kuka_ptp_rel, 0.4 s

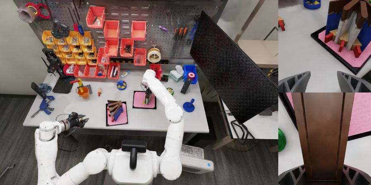R joints 22 -81 -24 -50 2 -35 74, 631 -92 129, 32 -10 -94, 28 96 0, 32. L joints -20 39 2 -114 -48 42 -70, 304 392 151, 60 -48 -64, -55 -83 9, 34. Camera -113 -34 1198, 54 3 -84, 7 -100 1

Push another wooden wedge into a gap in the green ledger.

R: GRIP(0.0)
L: PTP_REL {A1 5.14, A2 11.89, A3 3.65, A4 -0.45, A5 1.62, A6 -6.26, A7 9.95}
L: GRIP(34.8)
